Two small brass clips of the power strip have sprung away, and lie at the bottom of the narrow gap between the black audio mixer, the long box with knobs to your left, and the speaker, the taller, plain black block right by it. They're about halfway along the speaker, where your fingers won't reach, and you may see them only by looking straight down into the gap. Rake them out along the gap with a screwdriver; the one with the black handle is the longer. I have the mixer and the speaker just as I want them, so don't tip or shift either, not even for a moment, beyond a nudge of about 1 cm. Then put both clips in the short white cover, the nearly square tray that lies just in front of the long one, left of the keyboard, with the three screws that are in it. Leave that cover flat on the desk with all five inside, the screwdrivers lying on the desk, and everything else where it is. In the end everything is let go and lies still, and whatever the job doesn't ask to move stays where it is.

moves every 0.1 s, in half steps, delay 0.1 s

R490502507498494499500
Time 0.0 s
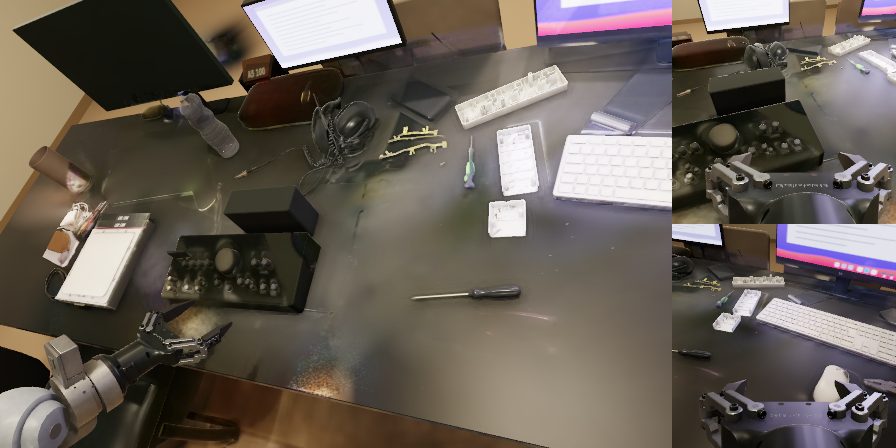C550 R548641286503558582600495501102e505603146 L382643327541559569585502448102e341593185

R479504514494486495500
R464506525491476492490
R453508532489472491490e603478509
R446508537489468491486e621474521
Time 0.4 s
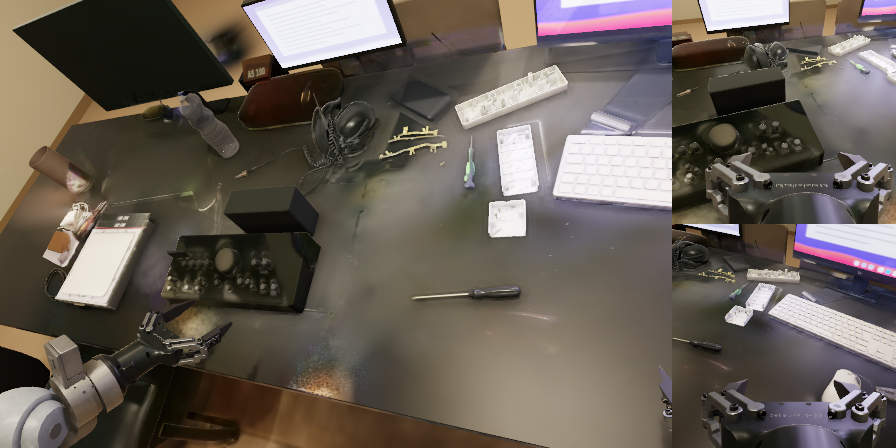C550 R543642290495562578599491514095e517601148 L382643327541559569585502448102e341593185

R442512536487466491491
R444514537486466489488
R445514539486464489491
R445514539486464489488e637462576
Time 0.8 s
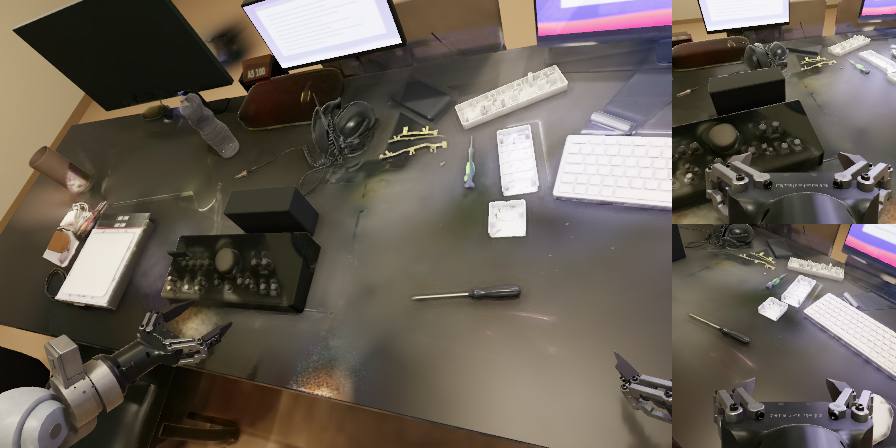C550 R531645298481570569591487538081e541595157 L382643327541559569585502448102e341593185

R447516539488466489492e656420592
R448522536486466487488
R449526532486466487491
R452524535486466487488
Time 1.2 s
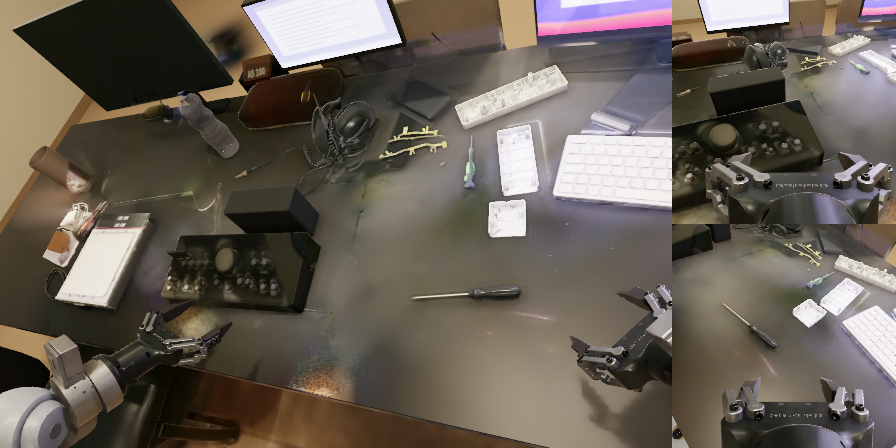C550 R519648305471577556579486560067e567584177 L382643327541559569585502448102e341593185

R452524535486468489492e579438641
R459524539488468487490e558450641
R454528541487464485494e547456653
R451532546485460484491e540444678
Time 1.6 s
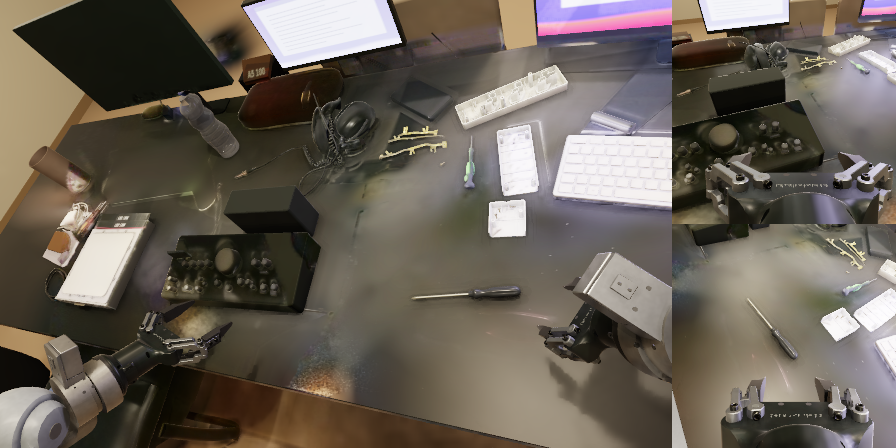C550 R510652310465582546567487573056e579576199 L382643327541559569585502448102e341593185

R446538549482456480494e529436700
R445542554481452478491e516436716
R450546556480450475493e500440721
R457546559481450472491e483446713
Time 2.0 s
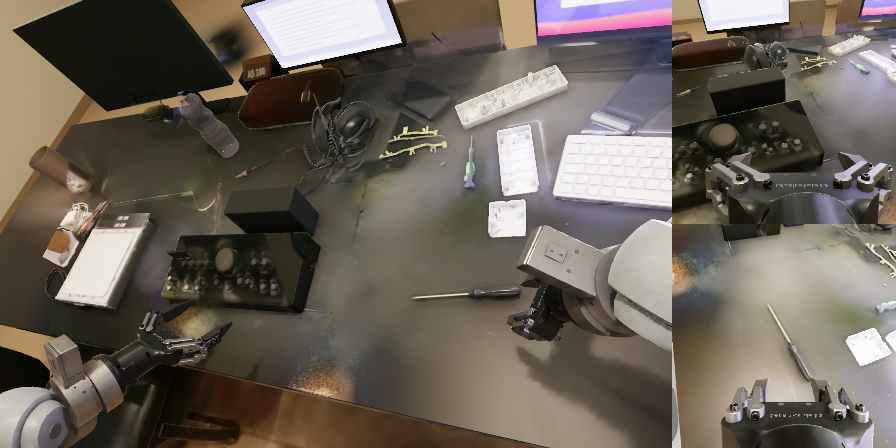C550 R497658316460587530549492587046e581572224 L382643327541559569585502448102e341593185

R463542559486456475494e467458687
R467530551491468484491
R470528532491478492494
R472520527494484493500
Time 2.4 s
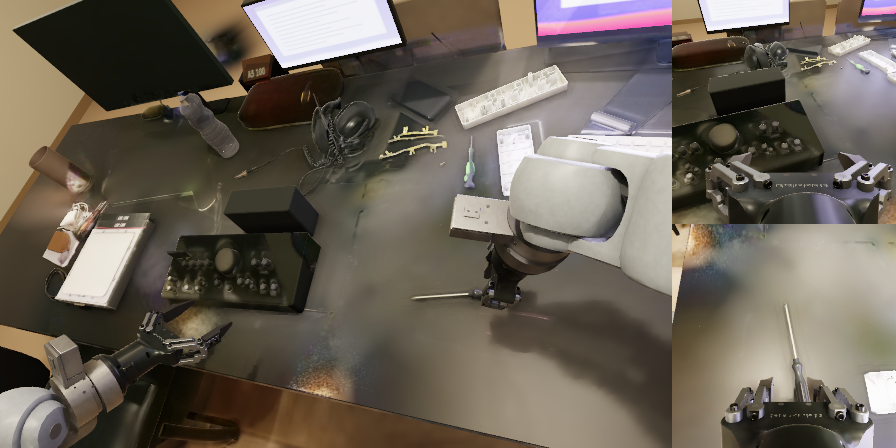C550 R489665325465593513524495597037e576567252 L382643327541559569585502448102e341593185

R486512517496492495500
R489510512497492497494e483476541
R489512512497492497494e479472542
R490510515497490497500
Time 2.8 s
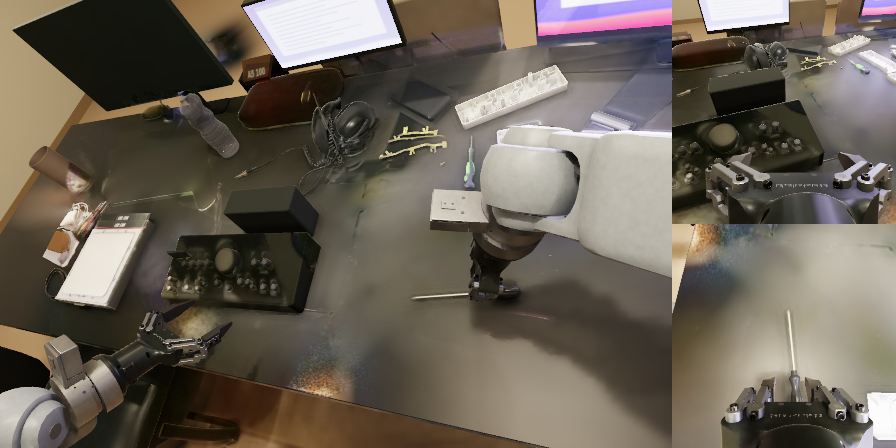C550 R486667327467594508518498598032e571565262 L382643327541559569585502448102e341593185

R491508511497492497500
R495508510499494496500
R492506509
R492506507498496499500e483474528
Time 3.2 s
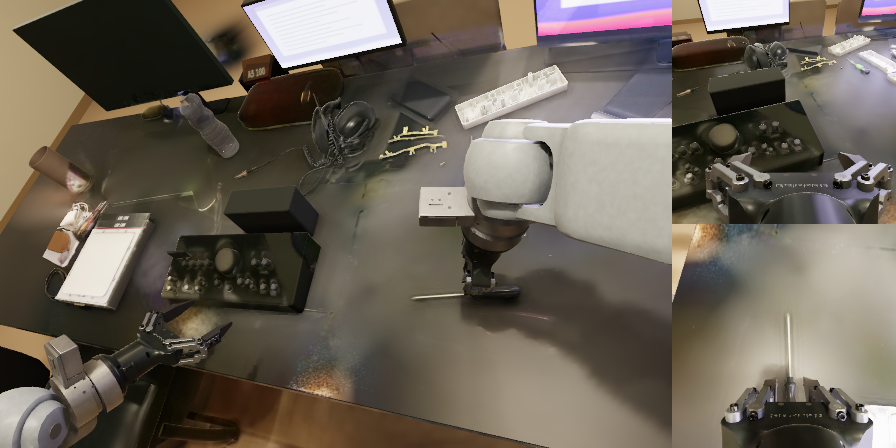C550 R484669329468595506514499599031e568562268 L382643327541559569585502448102e341593185

R492506507498494499500e480468533
R498504509499494496500
R500504506
hold
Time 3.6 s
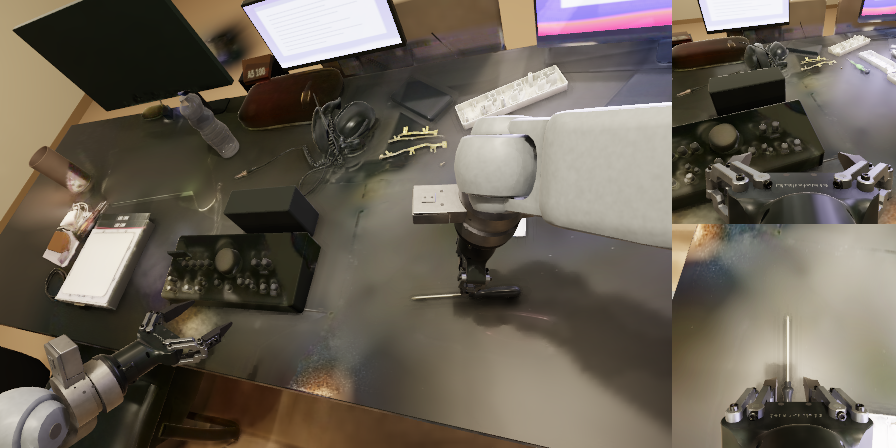C550 R483670330469595503510500599031e565559272 L382643327541559569585502448102e341593185

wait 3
R498504499
R498508499
R498512499
R498514499e493488510
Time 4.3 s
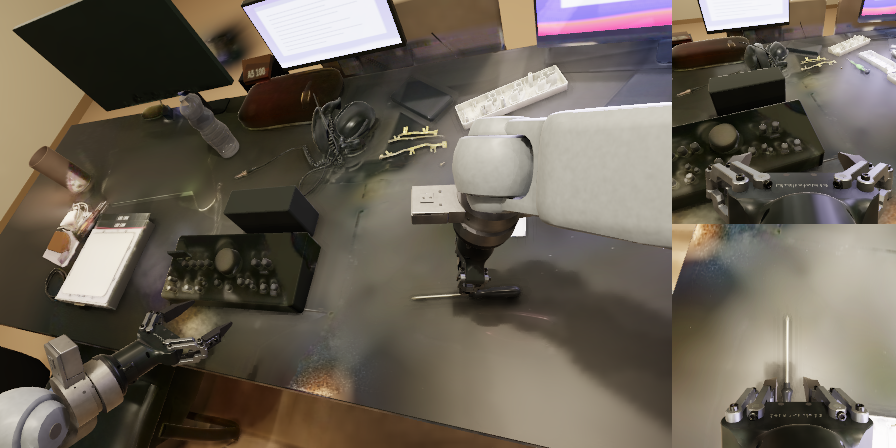C550 R482671330469595503510500599031e565559273 L382643327541559569585502448102e341593185

R498514499e491484513
R500512500
R500512500
R498510501
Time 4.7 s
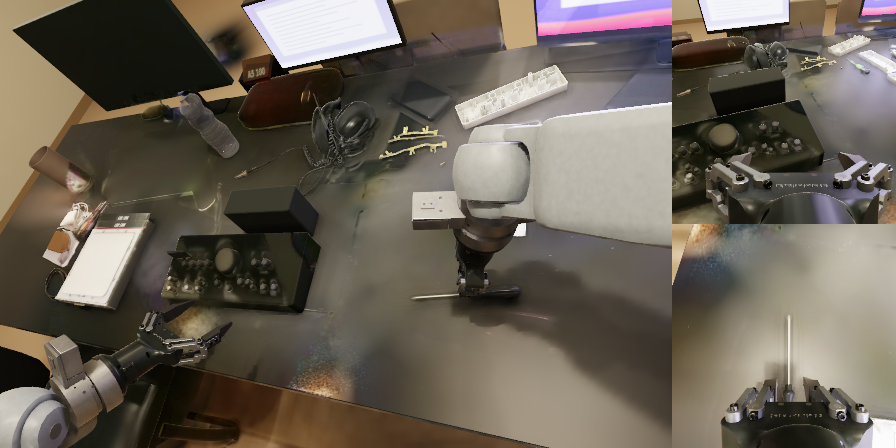C550 R482673330469595503510500599031e563558275 L382643327541559569585502448102e341593185

R498512499e491486511
R496512501e487482514
R501510502
R499510502
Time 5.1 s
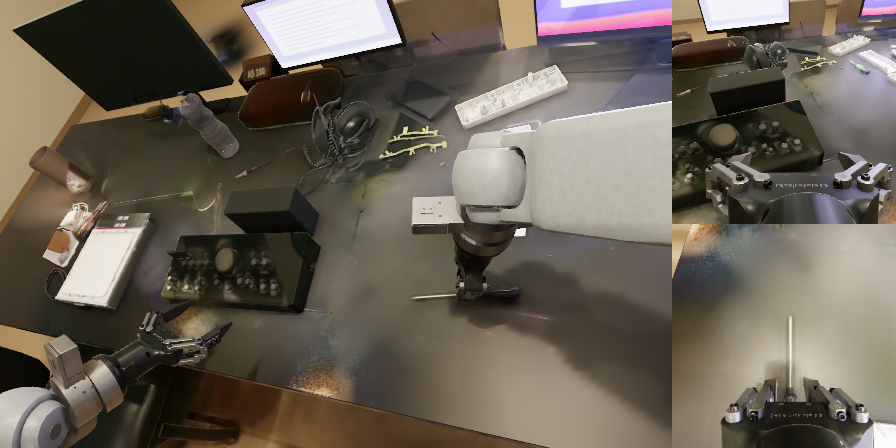C550 R481675330469595503510501599031e562557276 L382643327541559569585502448102e341593185

R496512501
R496514499e489492512
R498510499e489484514
R501508502502500499495
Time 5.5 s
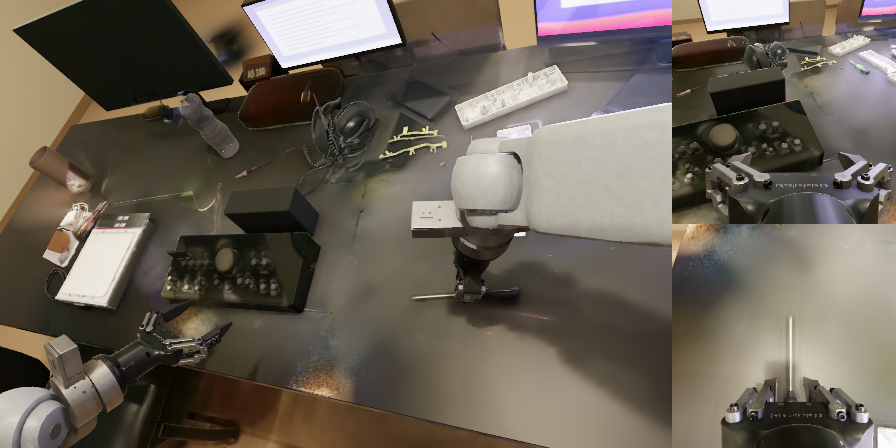C550 R480677329469595503510501599031e560557278 L382643327541559569585502448102e341593185

R499510504502500499495
R496512501
R498510499e487490512
R500508500e487484512
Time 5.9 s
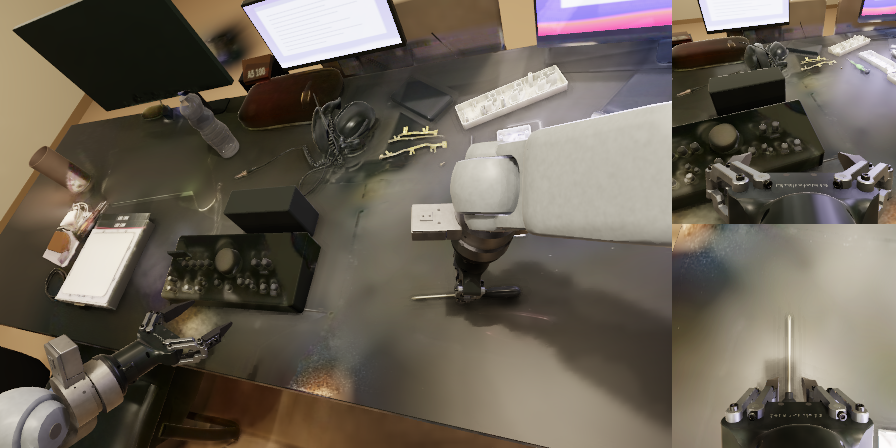C550 R479679330468595503511500599026e559556279 L382643327541559569585502448102e341593185

R505506503
R503506503
R500500500
hold
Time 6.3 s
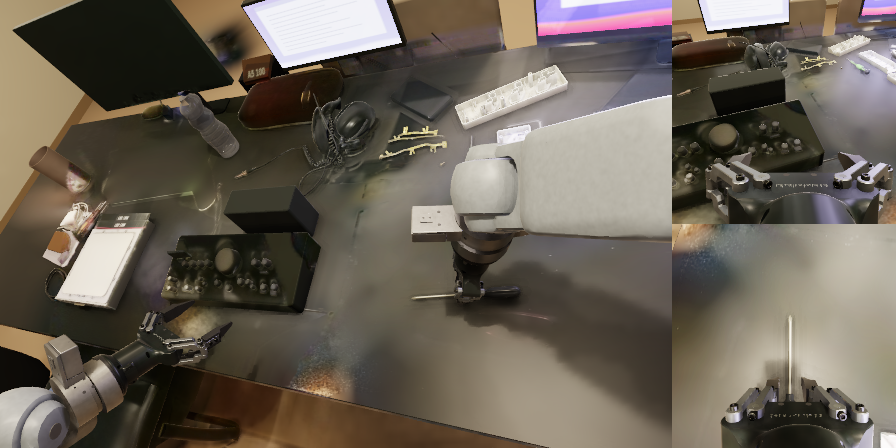C550 R480679330468595503510500599026e558554280 L382643327541559569585502448102e341593185

hold
hold
R500498500500500500495
R500494500500500500495
R500494500500500500475
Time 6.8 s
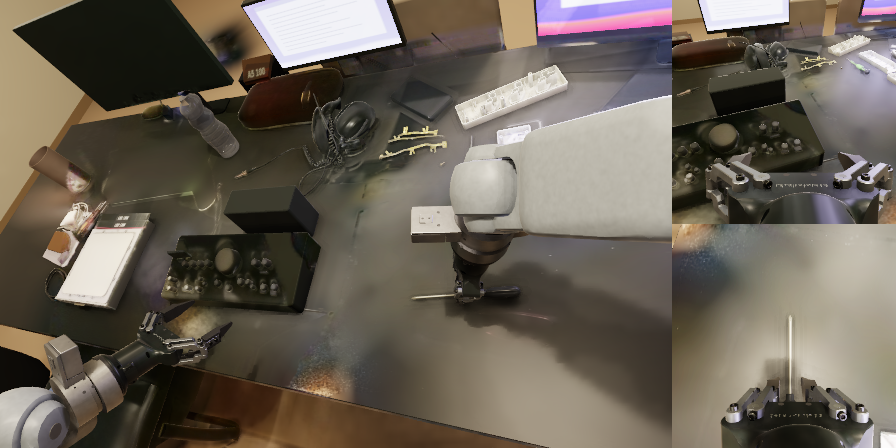C550 R480679330469595503510500599022e558554280 L382643327541559569585502448102e341593185

R500498500500500500478
R501500502500500500487
hold
hold
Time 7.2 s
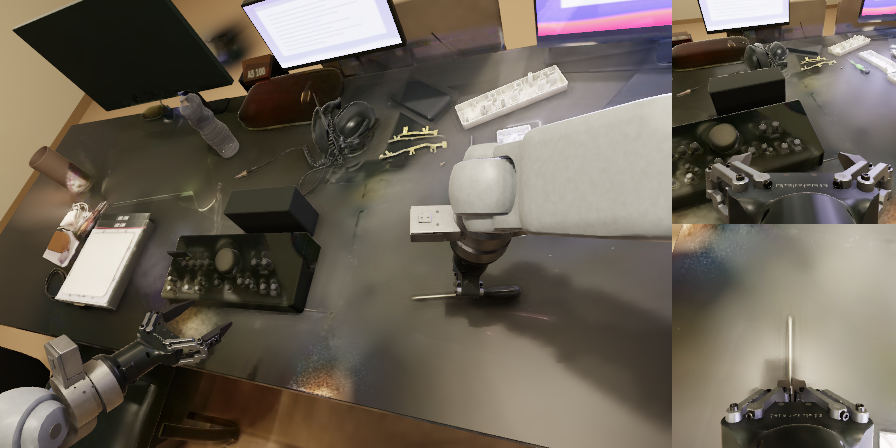C550 R480679330469595503510500599003e558552280 L382643327541559569585502448102e341593185

hold
R500492500
R500484500
R500466500e500466500
R501454502e499456498
R501468504
R500490500
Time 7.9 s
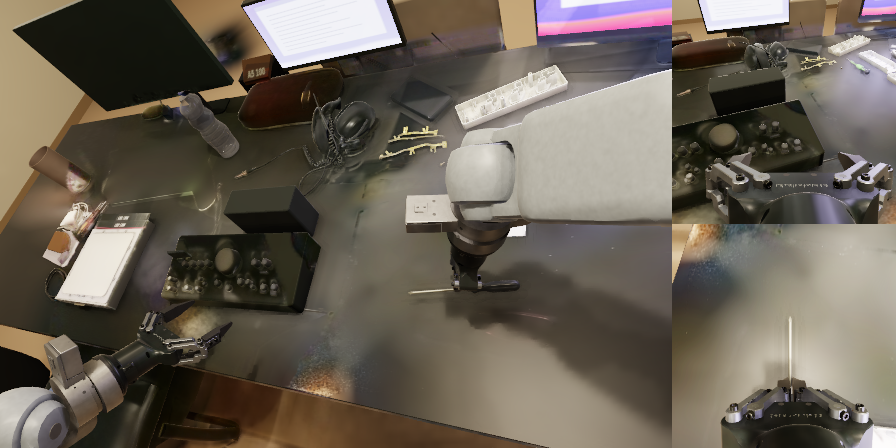C550 R480672330469595504510499599003e558548280 L382643327541559569585502448102e342593185

hold
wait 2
R497496503502514508497 L511502503
R493490506504530513497 L522502504498502501500
R493490506505536517497 L531500506498504501495e469494522
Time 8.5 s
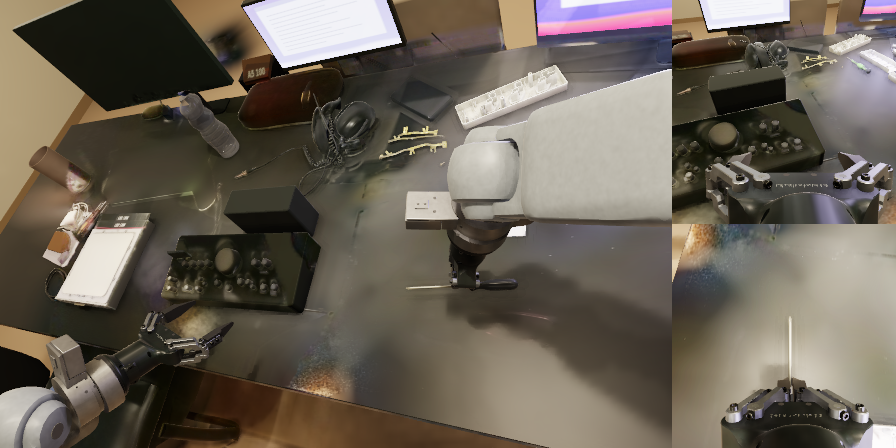C550 R480671331465593509521499598004e561549277 L383644327540560569586502448102e340593187

R488488508503534518497 L534496509499502502494e464488525
R488490508501534518497e525514470 L537500504497504503492
R487490512502534520497e521510473 L543498504498504501495
R491492511501534518497 L540498509500504500494
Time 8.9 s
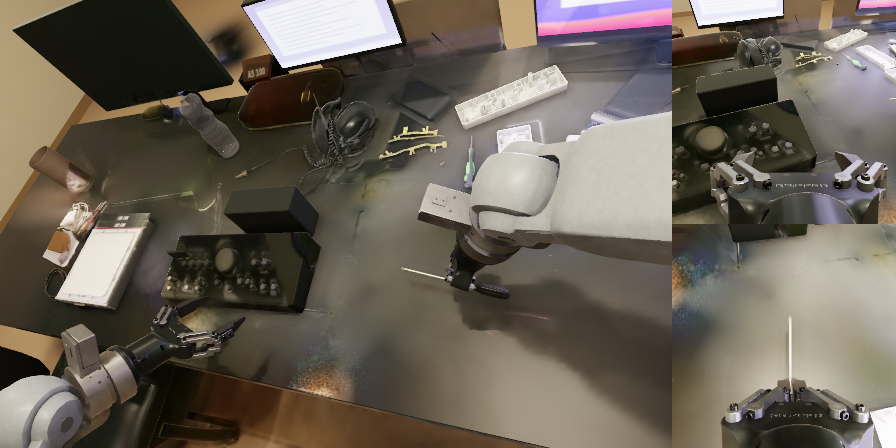C550 R477669334457588520545501589004e567554269 L389645329540562567585502447094e334593192

R491492513499534519497 L542498508498504501500e459492539
R483490513497532520497 L540498509498504501494e451486546
R484492517495532520497 L540502503497504503495
R482492518496532522497 L539502505496502501493
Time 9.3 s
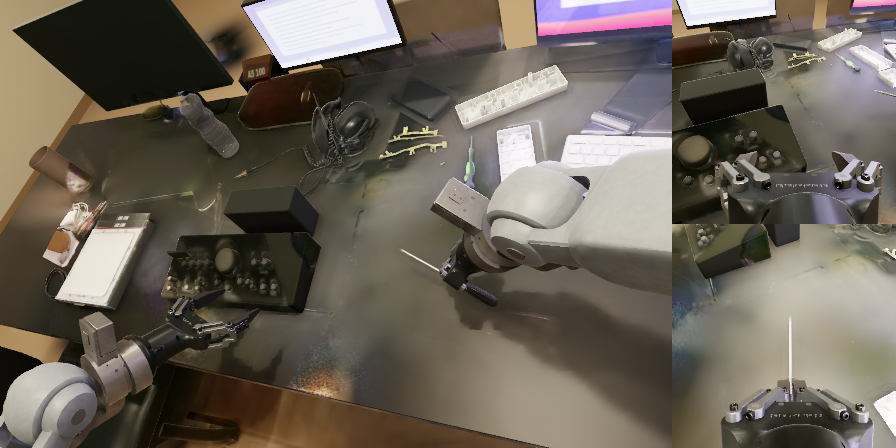C550 R475667337451582530564510576004e571559264 L396646331540564565584502446088e328593199

R487492519494534521497e506520486 L544496508500504500495e466498548
R486494517492532521497e504518491 L542496507500504500494e452484558
R483494520492530521497 L540502503496504501500
R485496519489530520497 L541500505496504501494
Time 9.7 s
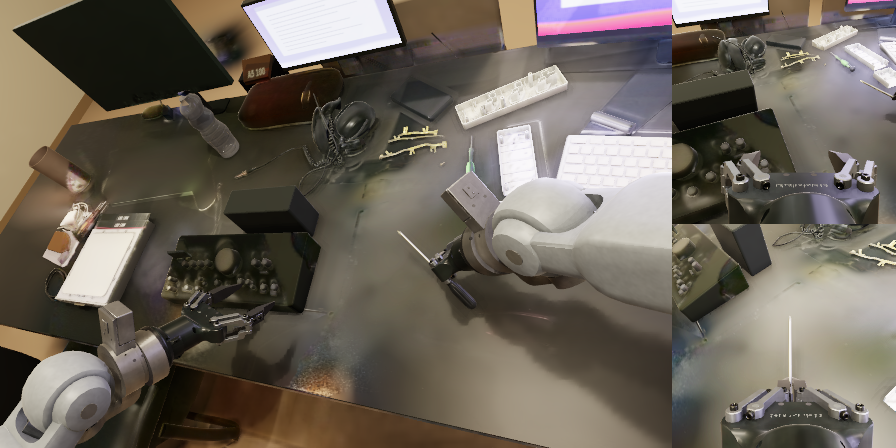C550 R472666341447576538577525558004e572564262 L403646332541566563583502445081e322593210

R486494523489530520497 L540498507499504502495e459484573
R486494525488530522497 L539500505499504502493e461482574
R488496522485532521497 L541500505498504501495
R488498524485530519497 L541498505498504501494
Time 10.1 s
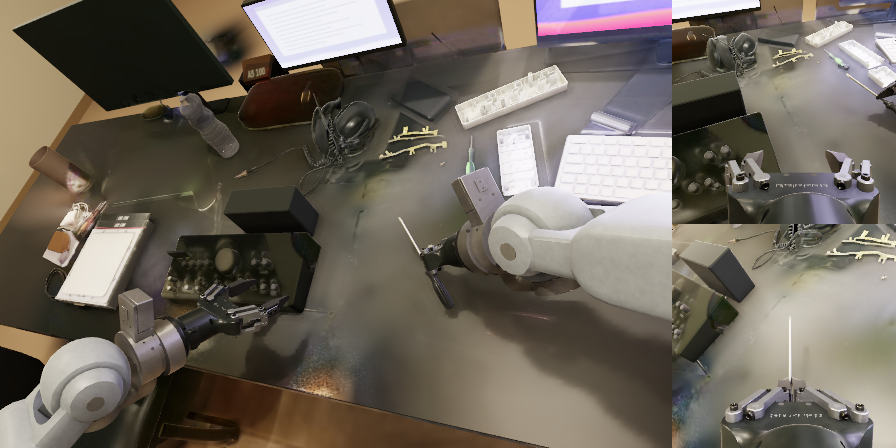C550 R469665345445572543583542536004e571569261 L410647334541567562582502443074e315591224

R482496524485528519497e494538495 L539500505e479492577
R482496524483528520497e493538496 L538500508498504501494e479490579
R481496522481528520497 L537504506496504501500
R484496523480528518497 L534504509497504503494
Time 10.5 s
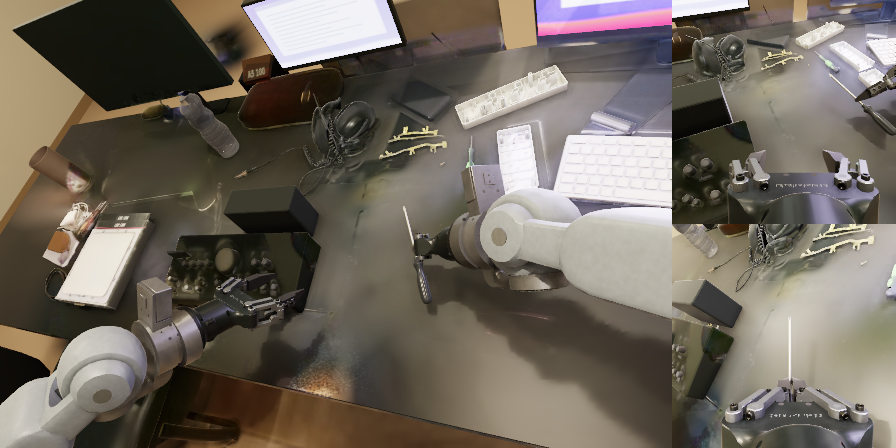C550 R466664349444570545581557513004e570575260 L418647335542569560581501442067e312591238

R484496523480528518497 L532506509497502503495e495498576
R483496522480526518497 L530506510499502502493e497494576
R483498522480526516497 L532508509497502503495
R486498523480528516497 L532508509497502503494
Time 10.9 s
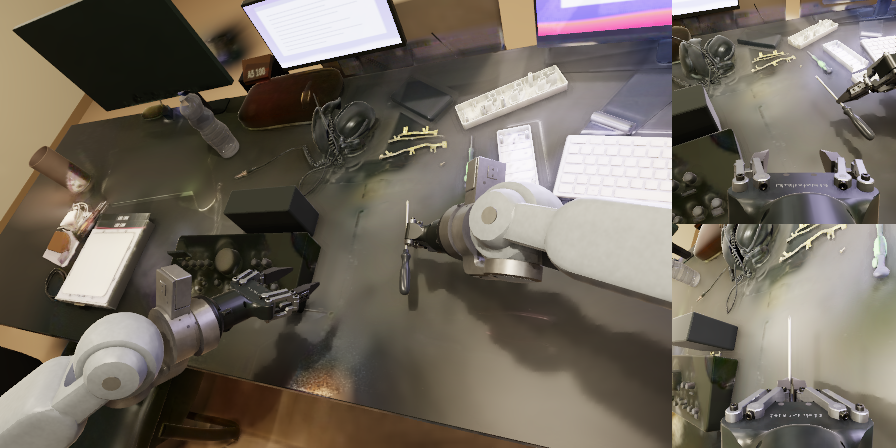C550 R463664353444569545573567487004e568579262 L425648336542571557580501440060e313592251

R485498521478528519497e486534502 L533504511499502502500e510504564
R487498519478526519497e487538498 L532508509496502501494e509498566
R487498519480526518497 L531506512497502503495
R486498517480528516497 L531506512497502503494
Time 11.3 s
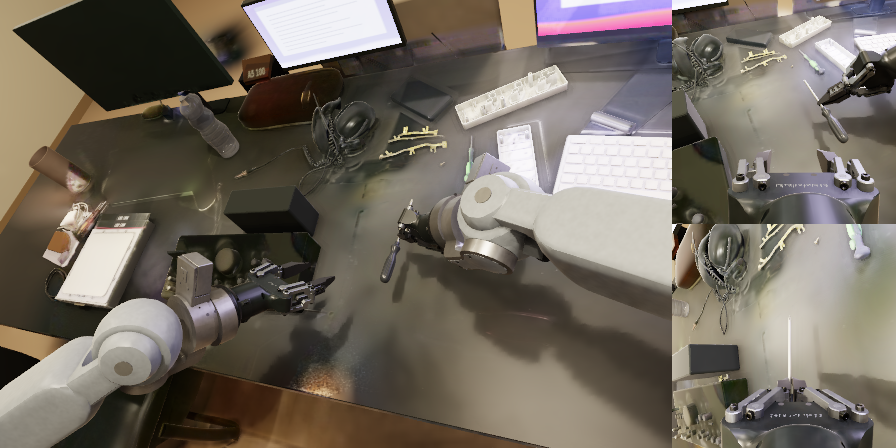C550 R460663357444569546559572463004e565585262 L431648338542572555579501439054e316594263

R487500514478528517497 L533506511e518506555
R490498509486516510497e486542487 L517506508
R495500510490512509497e484550480 L514506506499502502495
R492498509487516512497 L517506508e514502533
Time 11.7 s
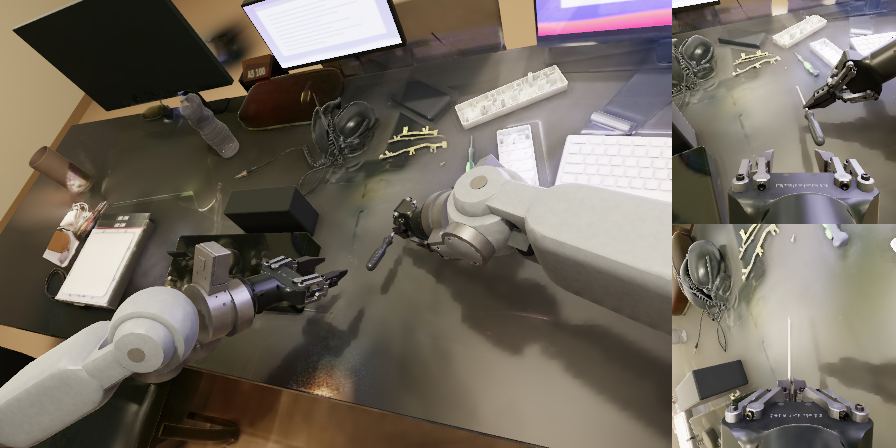C550 R459663359444570546546571448004e563591261 L437649339542573553578501438049e319596271

R492500509487518512497 L519504509e513500538
R495498506493510506497e485540484 L508504506
R496500501493508506497e481548478 L507504504498500501500
R494498502492510509497 L508504506e506490527
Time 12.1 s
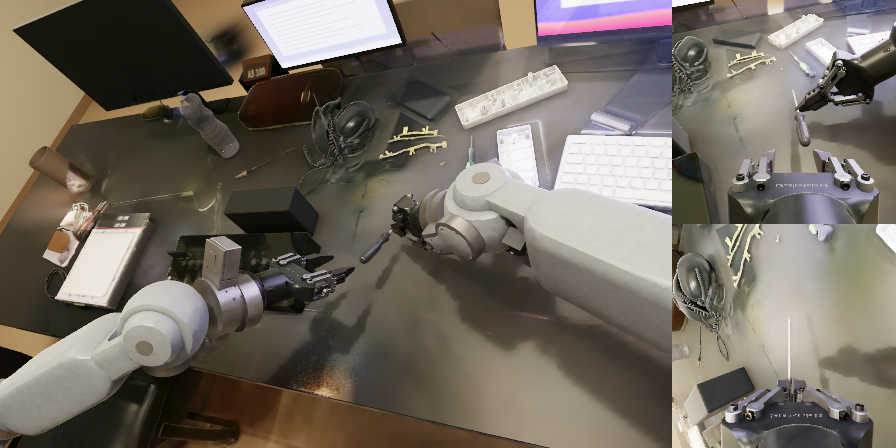C550 R458664359445570546537570439004e560598259 L440649340542574553578500437047e321596276

R495498504492510507497 L508504506499500502500e506484534
R497500505493508506497e478540483 L506504507
R495498506493508506497e473550479 L510504505
R494500502492510509497 L509504504e505486526
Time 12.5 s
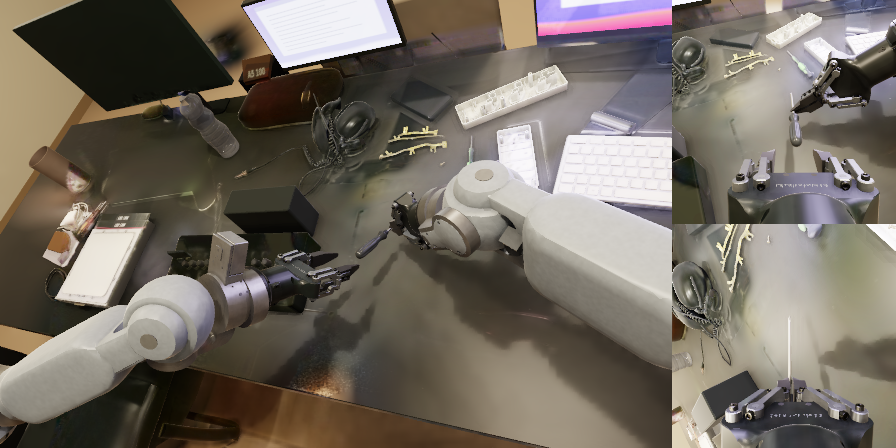C550 R458664360445570545530568433004e557603256 L442649340542574552578501437046e322594280

R497498503497506505497 L504504505e500480523
Re494510493 L495504506
L497504503
L497502503
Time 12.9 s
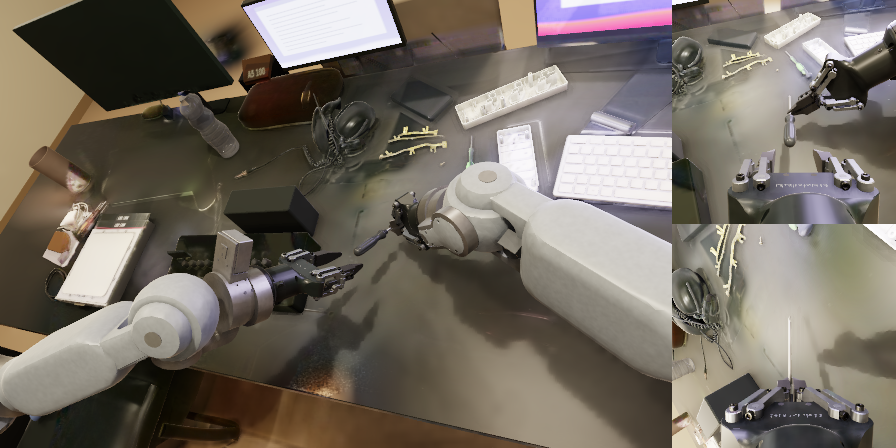C550 R458663360444569546527567431004e555607254 L443649340542574552578501437046e323593283

L499502502
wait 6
L506510513498500501494
L509516522498500501494
L507514523e505486524
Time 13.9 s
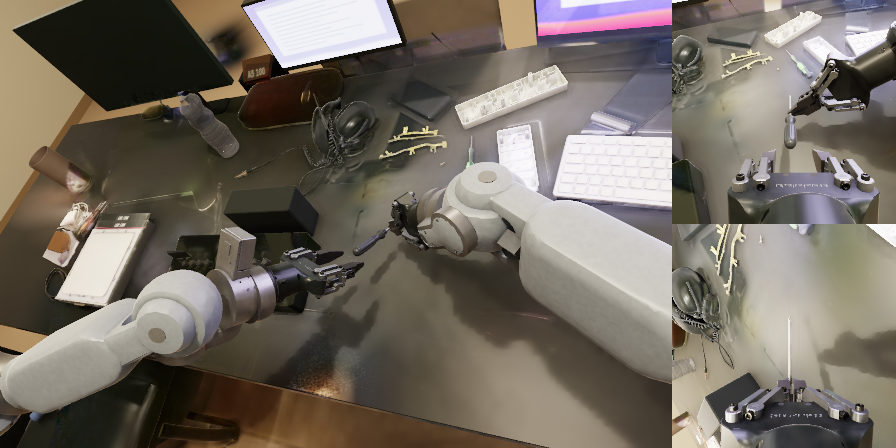C550 R457663360444569546527567431004e555608254 L444651343541575552578500437042e324594284

L507512517500500500495e504478528
L506510515
L508510512
L508506512
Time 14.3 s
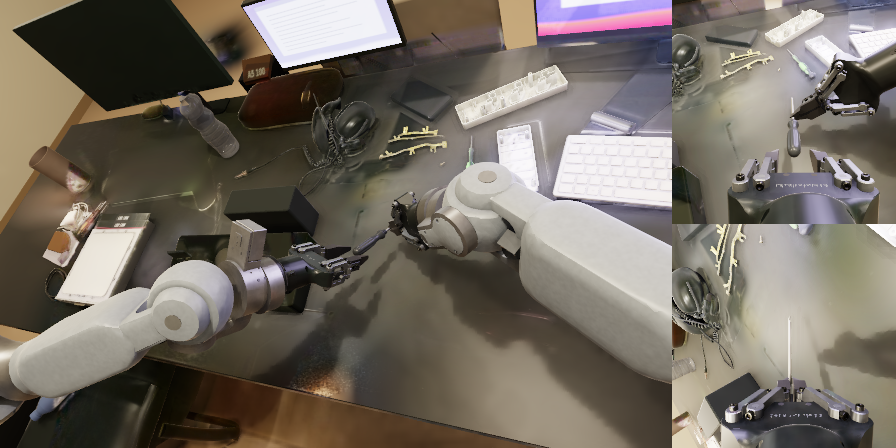C550 R457663360444569546527567431004e555608254 L445653346541575552578500437038e325592289

L507504510e503480524
L505504509e502470527
L503504510502500501493
L504508507500500500493
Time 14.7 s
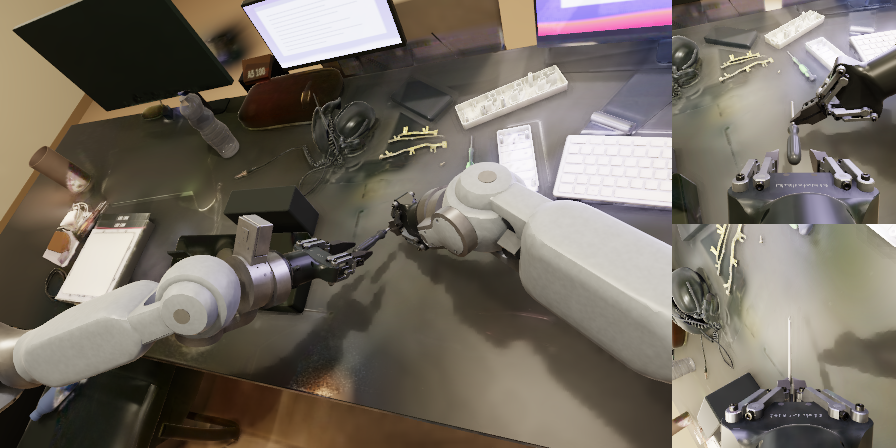C550 R457663360444569546527567431004e555608254 L447654347541575552578501437036e326590292

L506504505500500500495
L501500504500500500468e500484513
L500498500500500500469e497482511
L499498502500500500479
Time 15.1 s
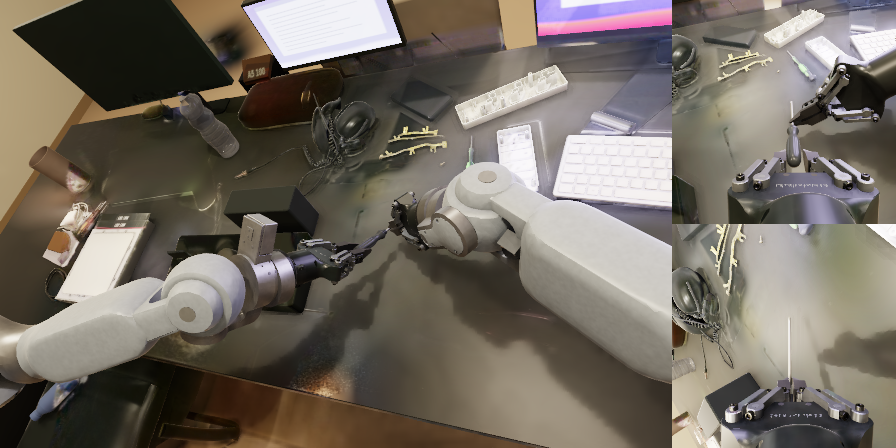C550 R457663360444569546527567431004e555608254 L447655348541575552578500437019e327589293

L498500501500500500481
L498500501502500499481
L498500501502500499481
hold
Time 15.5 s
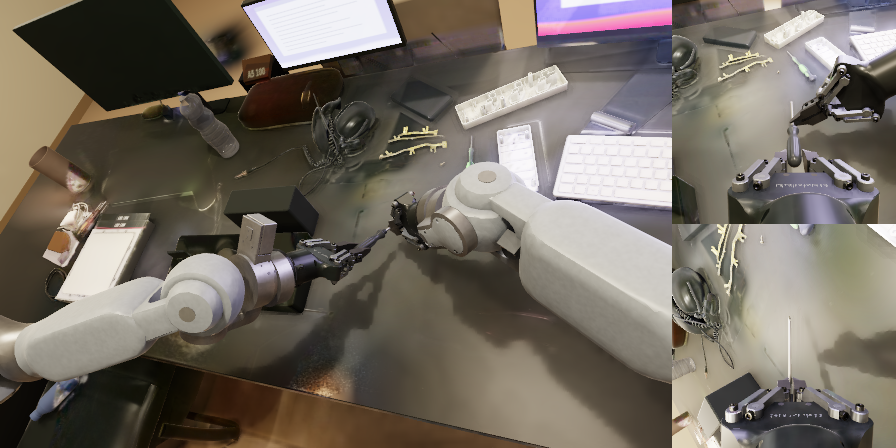C550 R457663361444569546527568431003e555608254 L447655348542575552578500437019e327588294

hold
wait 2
R500500500500500500526
R500500500500500500526
R500500500500500500521
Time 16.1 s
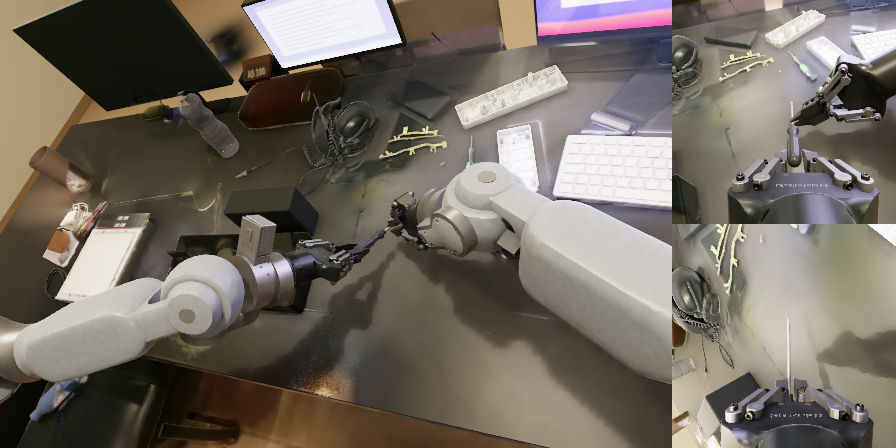C550 R457663360444569546527567431023e555608254 L446655348541575552578501437019e326588294

R500500500500500500506 L506498498
L506498498
L504498499
hold
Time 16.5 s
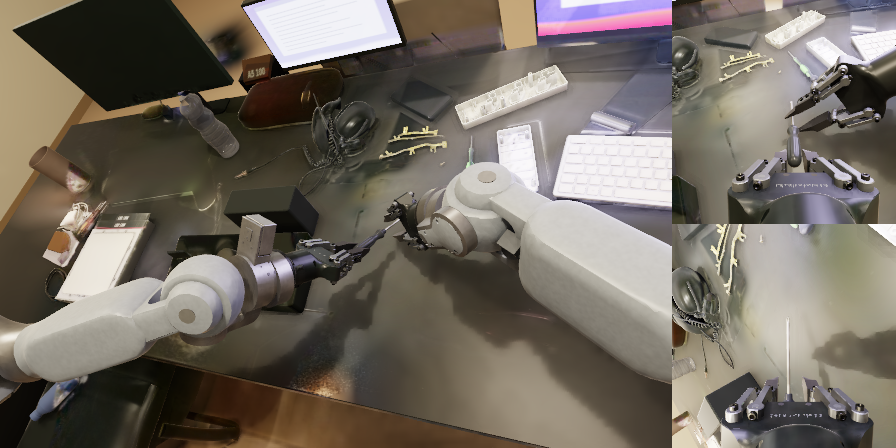C550 R457663360444569546527567431028e556607254 L447655348541575552578501437019e326588294

R514484490503496495505 L489488505497506505490
R525468480506494492500 L476474511496510509490
R542454473513490486510e527494463 L456452528498514515490
R548448465514486483508e528494454 L447444526495520520490e478380531
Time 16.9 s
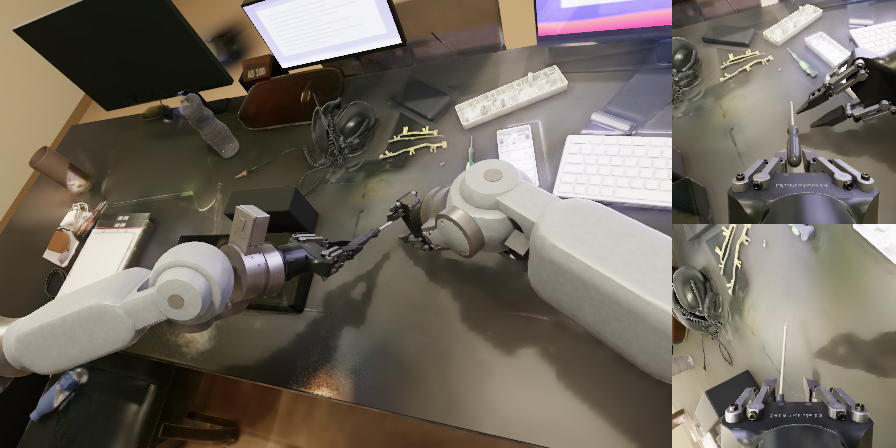C550 R462659357447571546535568435034e559605251 L442651349540579546573504431019e325580296

R544456464513486486508 L447438532495518520490e484332544
R542466471514488485500 L437446533497518524490e497306538
R535478477511490488500 L437454533498514521490e504320522
R535482477513488486500e520490467 L429452535496516522490e517302509
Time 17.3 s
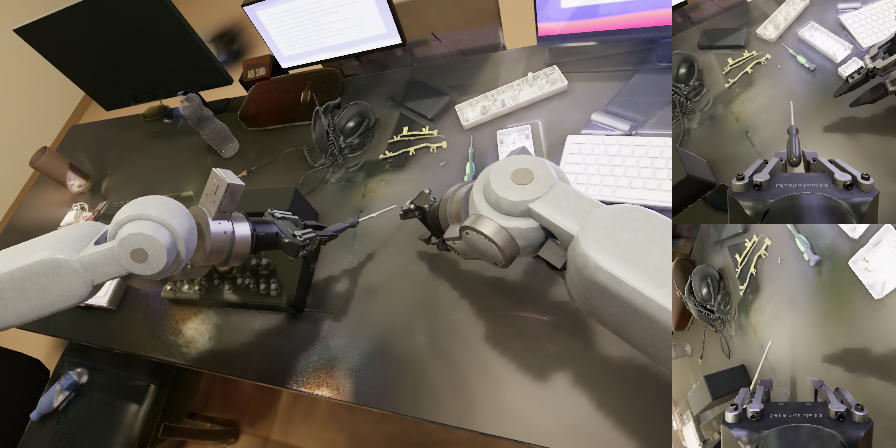C550 R470652350449572547546569445041e565602243 L436641352536585539562509422019e324554301

R541486476516486483500e520490463 L424444541495518524490e533294499
R536490475513488486500 L427448542497514524490e536324487
R540492474512486484500 L420446546499514523490e546334478
R548492471517484478500 L429448542499516523490
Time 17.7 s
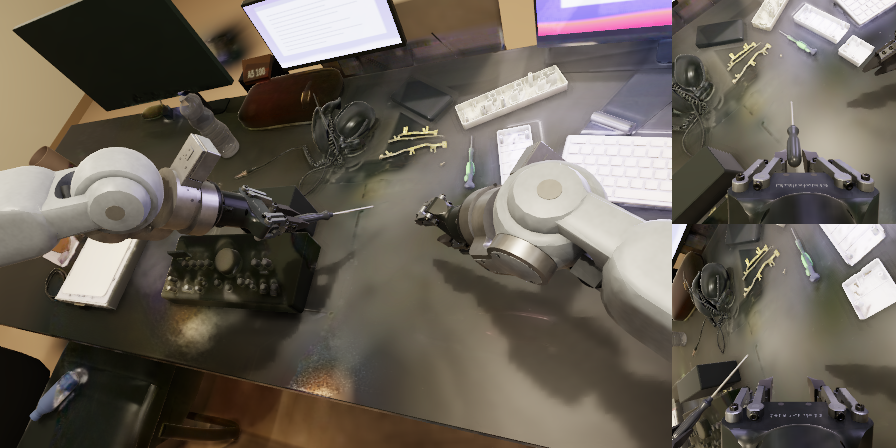C550 R478650346453573550559568457041e569598236 L425632356529590531550514414019e330524301

R539494476512488484500 L449466532499510517490
R538494472512486484506 L455466532498510515490e542426486
R549494467519480478506 L447466526495516520490e553418482
R562494461520478475507 L441456540498518521490
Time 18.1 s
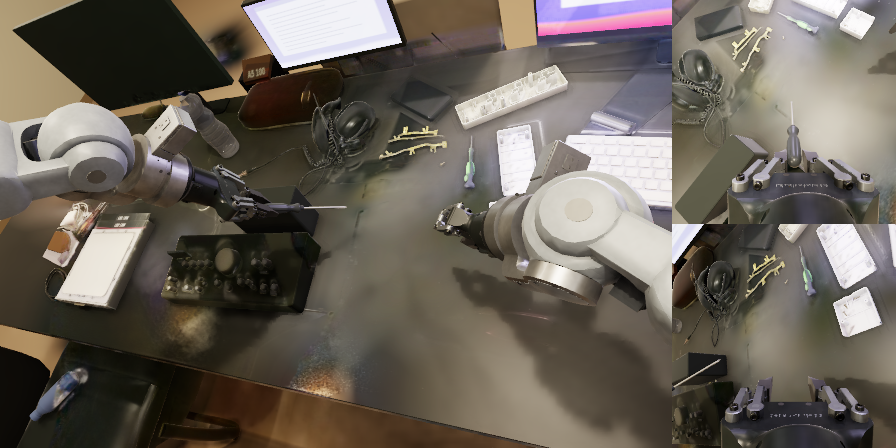C550 R488648341457573553573563473046e574592228 L415625360520595525537517409019e338506297

R558496458518480476500e525458434 L440462538497516520490
R559494460519480473500e521456436 L442464536495516520490e557442489
R557492458520480475500 L444466535496516522490e572436491
R559492460520480475500 L438466539499518523490
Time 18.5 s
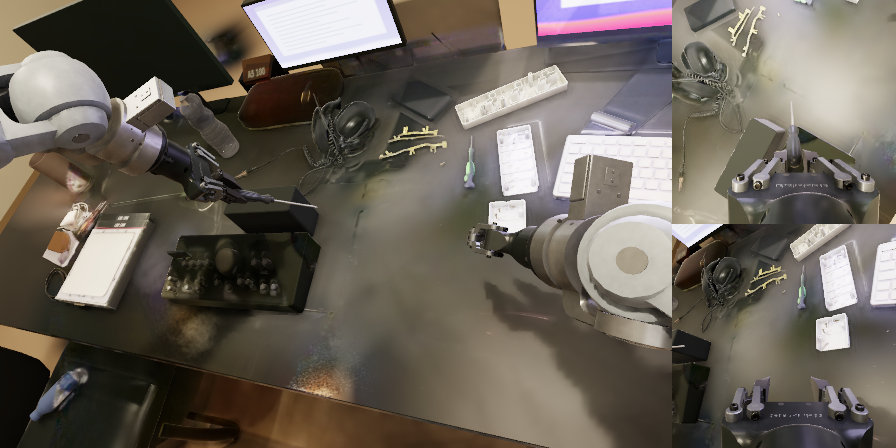C550 R499646334462572558586551493049e579582216 L404618365508598519521517404019e349494295

R561496459517480474500 L438470537496518522490
R558496458517480474506 L440472536495518520490e569464501
R558496458518480476506 L440476538496520522490e572468504
R558496458518480476506 L434480536497520524490
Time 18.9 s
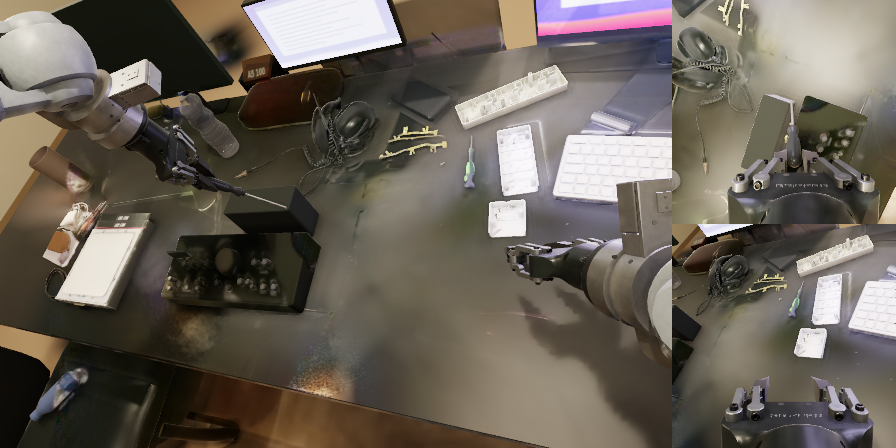C550 R511644326466569563593534513054e581569204 L393613371496599515504515401019e361487295

R560498457517480474500 L437484535496520522490
R536500473508488485500 L463492521498510513490
R532502474507490488500 L468494520498508513490
R534496475513488486500 L462496520496512516490
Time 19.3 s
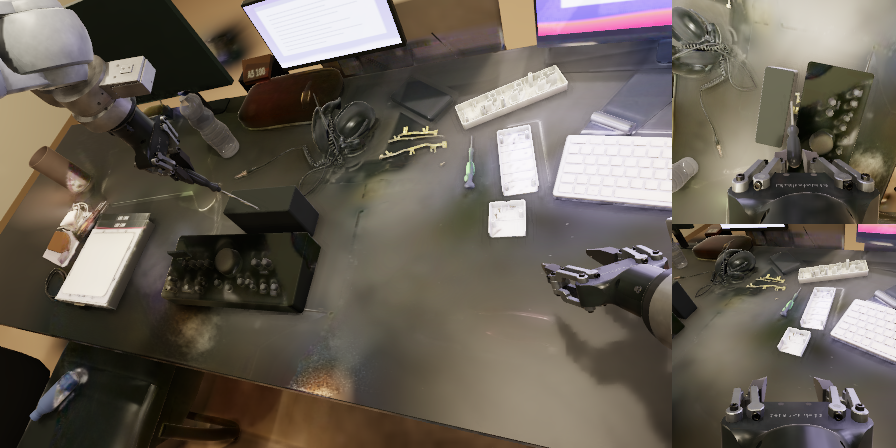C550 R520643321467567567594519527056e581558195 L384611375486598513491512401019e367486297

R540500472510490485500 L461494524498514513490
R520502484506494492500 L475496516498508507490e488510510
R517502487504494493505 L481498512498504507490e484512509
R519500486506492492505 L485500513500506506490
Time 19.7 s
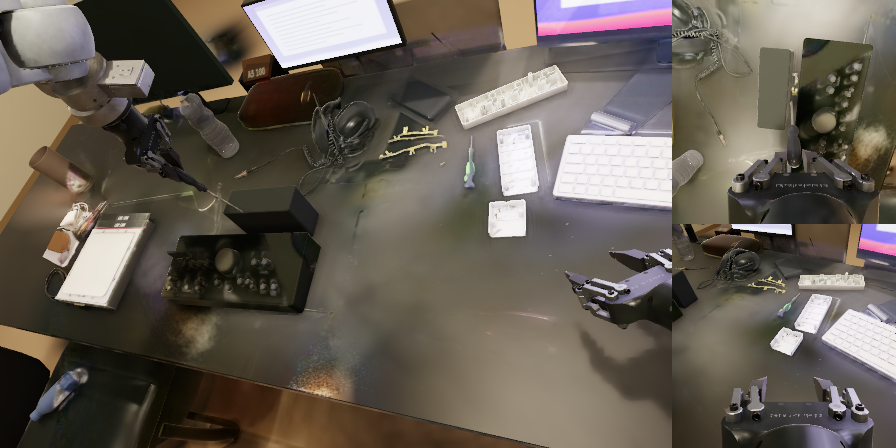C550 R525642317469565569594510533057e580551191 L377611378479597512484509402019e369487298

R523500487506494492500 L483498513500506506490
R517502489502496493500 L484498511500506506490
R514502490503496495500 L484500511500504506490
R512500492503496495500 L488500508499504504490e488510508
